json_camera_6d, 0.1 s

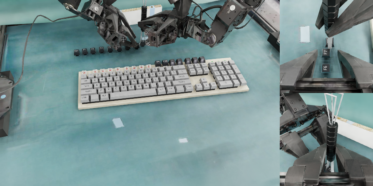R 8 -206 707, -81 -35 47, 58 -58 57, 11. L -18 -160 752, 72 36 59, 18 72 -67, 31. Camera 487, 1 -67 -74
{"right": {"position": [0.008, -0.206, 0.707], "rotation": [-0.074, -0.733, -0.676, 0.581, -0.583, 0.568], "gripper": 0.011}, "left": {"position": [-0.018, -0.160, 0.752], "rotation": [0.667, -0.588, -0.457, 0.182, 0.723, -0.666], "gripper": 0.031}}

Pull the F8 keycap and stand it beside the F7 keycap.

{"right": {"position": [0.013, -0.206, 0.714], "rotation": [-0.092, -0.731, -0.676, 0.590, -0.587, 0.554], "gripper": 0.000}, "left": {"position": [-0.011, -0.168, 0.747], "rotation": [0.652, -0.587, -0.480, 0.175, 0.732, -0.659], "gripper": 0.032}}
